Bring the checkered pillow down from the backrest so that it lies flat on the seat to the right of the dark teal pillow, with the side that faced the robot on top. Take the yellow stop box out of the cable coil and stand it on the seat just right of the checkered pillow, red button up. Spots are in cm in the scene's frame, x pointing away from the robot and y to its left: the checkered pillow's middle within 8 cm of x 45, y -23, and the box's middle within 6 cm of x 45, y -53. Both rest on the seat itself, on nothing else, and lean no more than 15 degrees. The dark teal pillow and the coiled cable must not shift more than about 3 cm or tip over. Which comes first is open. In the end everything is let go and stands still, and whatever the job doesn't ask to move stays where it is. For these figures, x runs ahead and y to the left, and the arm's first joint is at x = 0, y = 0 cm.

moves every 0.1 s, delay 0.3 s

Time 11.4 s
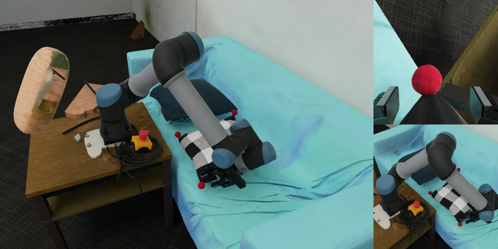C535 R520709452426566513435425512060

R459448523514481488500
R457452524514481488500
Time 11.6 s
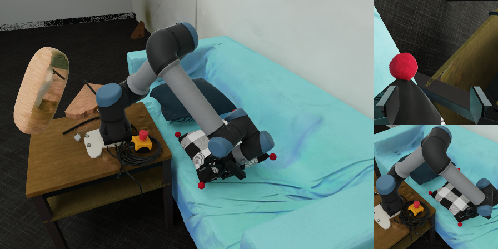C535 R518703453428569511431428504060

R452459526514481488500
R449464528514481488500
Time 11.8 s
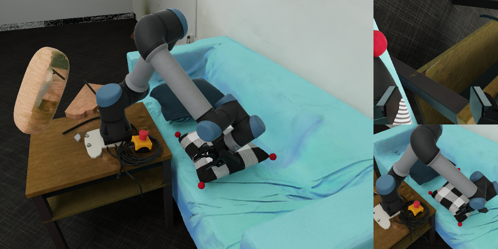C535 R510690459434574508425435486060

R445471530514482488508
R444474532514482488508
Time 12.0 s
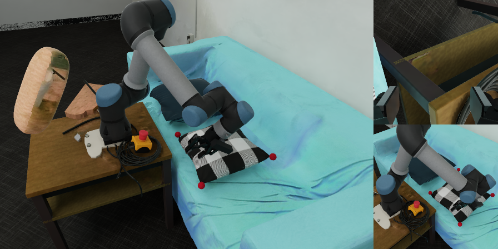C535 R504683462437577508424440475060

R442477533514482488511
R442477533514481488500
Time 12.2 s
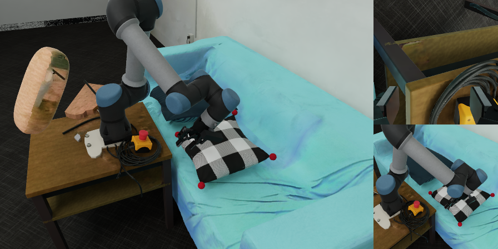C535 R492675469444582507424452457060

R443478532514482488507
R445478531513483488500
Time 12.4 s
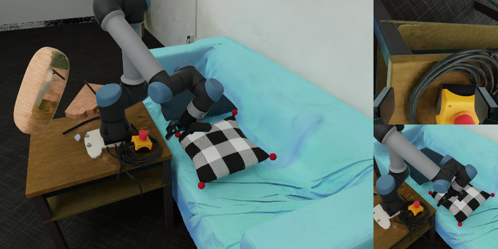C535 R482670475449586509426462444067

R459484523510487492500
R471489516507491494500
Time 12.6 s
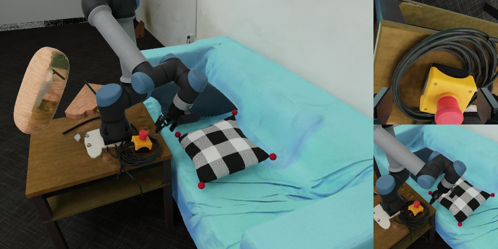C535 R471666481455589511431473432071

R487496507503496498500
R494498503
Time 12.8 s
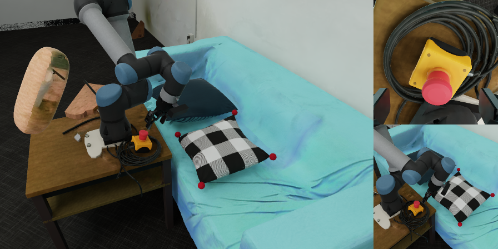C535 R461662487460591513438483424074

hold
hold
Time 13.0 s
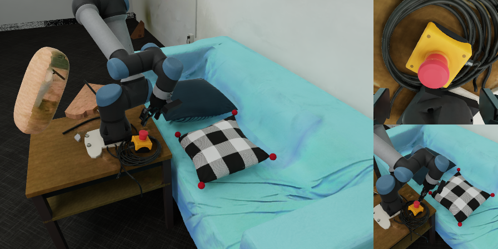C535 R457660489462591514441488420074

hold
R497508502499500502500
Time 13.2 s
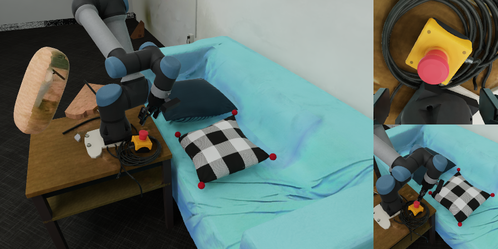C535 R456660490463592514442489419074

R495514503497500503500
R491526507494499505500
R489533508491499506500
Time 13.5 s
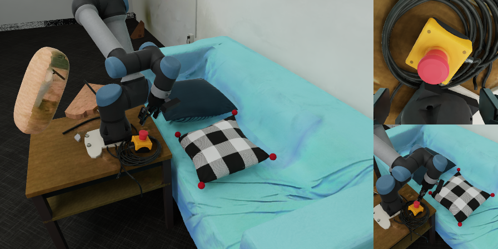C535 R456660490462592514442488420074

R488535508492499505495
R488531506494499504495
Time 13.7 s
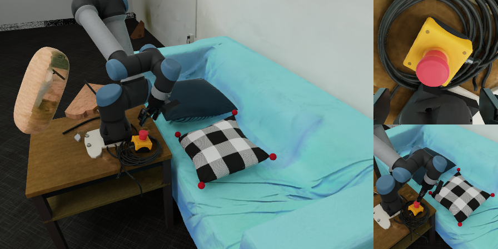C535 R455664491460591512442485420074

R489524504498499502495
R490520502
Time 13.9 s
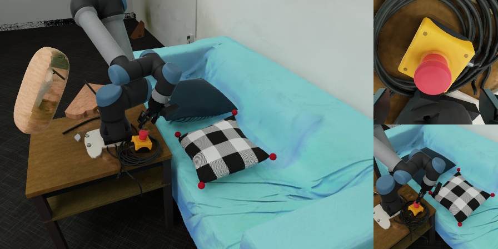C535 R453670492457590506443478420074

R494513501
R496509500
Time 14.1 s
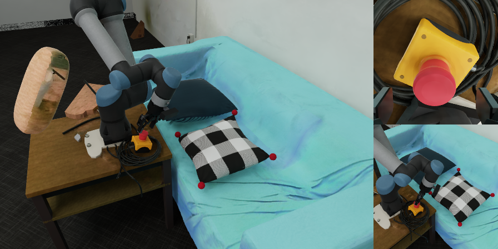C535 R451675493455589503444475421069

R498504500
R498502500
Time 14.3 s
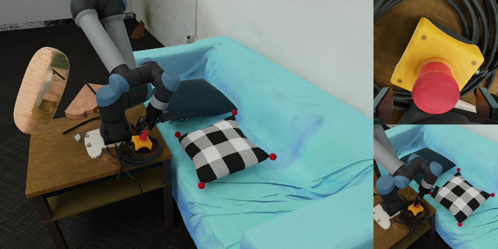C535 R449678493455589503445474421069

R499500500500500500460
R499500500500500500460
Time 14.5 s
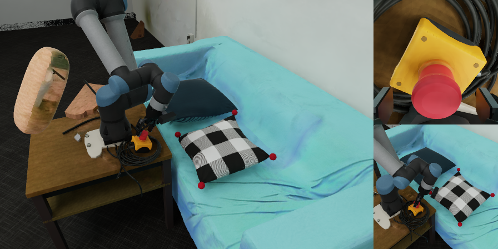C535 R449680494455589503445474421069

R499500500500500500460
R499501500500500501460
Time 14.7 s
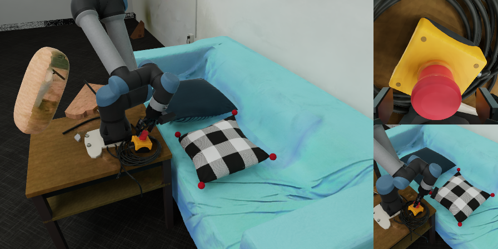C535 R449680494455589503445474421069

R500501500500500500460
R500500500500500500461
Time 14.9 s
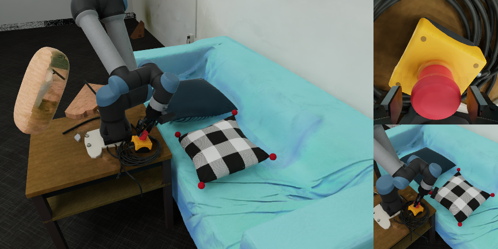C535 R449680494455589503445474421048

R500500500500500500461
R500500500500500500461
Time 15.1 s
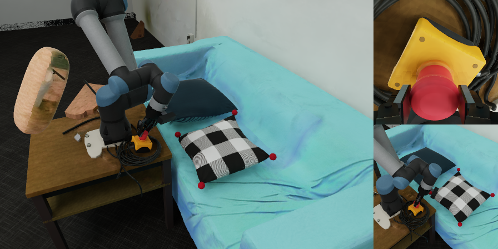C535 R449680494455589503445474421039

hold
hold
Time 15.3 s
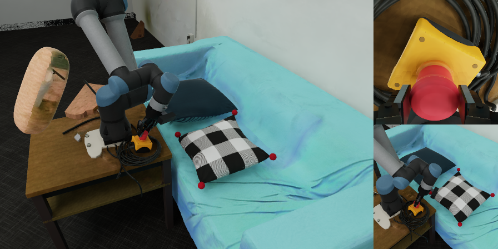C535 R449680493455589502445474421039

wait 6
R503499502
R507498503
R513495506
R517492506
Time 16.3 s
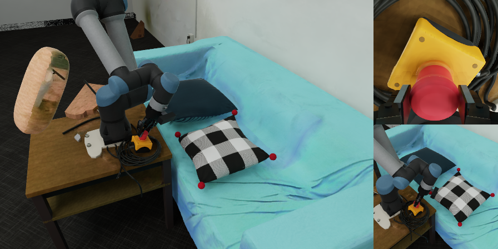C535 R449680494455589502445474421039

R515479506
R511467504
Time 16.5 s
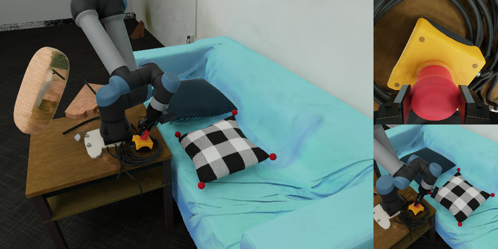C535 R449680494455589503445474421039

R508455501
R508452499
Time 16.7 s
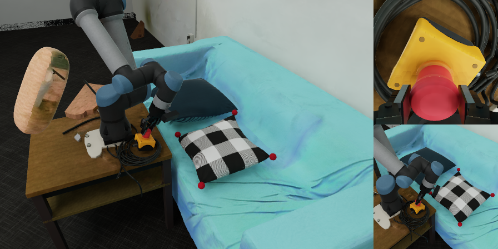C535 R453678496455589503445474421039

R522463491500500498490
R536476483501500497490
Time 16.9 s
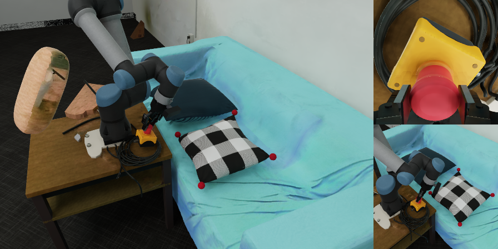C535 R454674497454589503445474421039

R553492474502500496490
R560499469502500495490
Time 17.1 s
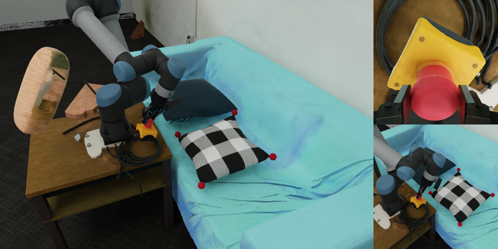C535 R456664497455589503445475421039

R565504466502500495490
R565504466502500494490
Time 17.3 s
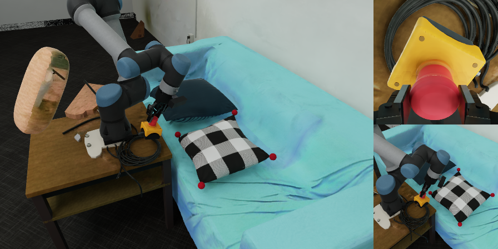C535 R463660493456590504444477420039

R565506467503500495490
R564508467503500495490
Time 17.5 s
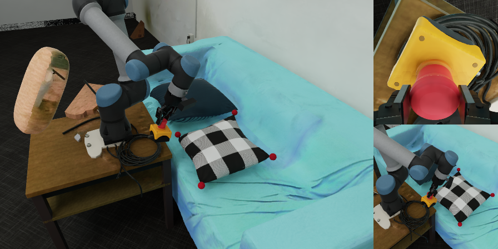C535 R474661488459591506443479420039

R564511467502499495490
R563512467501499495490
